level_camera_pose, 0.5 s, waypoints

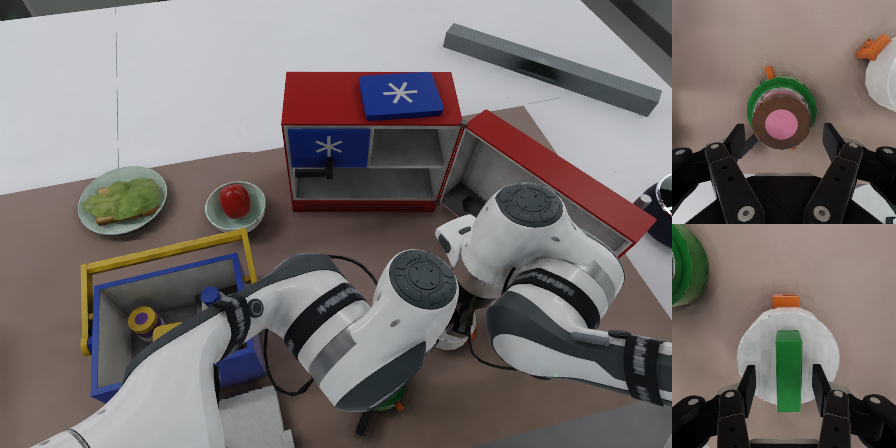R 217 735 293, -1 100 1, 33 0 95, 50. L 85 727 198, -1 100 2, 94 0 34, 77. Camera 834, 0 83 55, 100 0 0
R554684323499600501533500595050 L521682300499600502594500534077

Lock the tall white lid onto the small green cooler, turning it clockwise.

R554684324499600500532500595000 L518686283502596529600497503045
